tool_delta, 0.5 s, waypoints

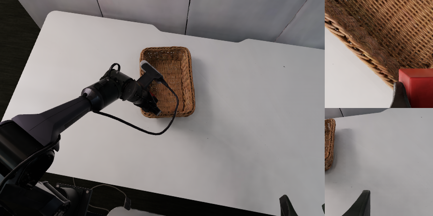R 326 551 -38, 4 51 86, 98 16 -14, 99. L -53 707 282, 22 95 22, 72 -1 -70, 49. Camera 833, 0 94 33, 100 0 0

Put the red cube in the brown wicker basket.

L592484534515501458484
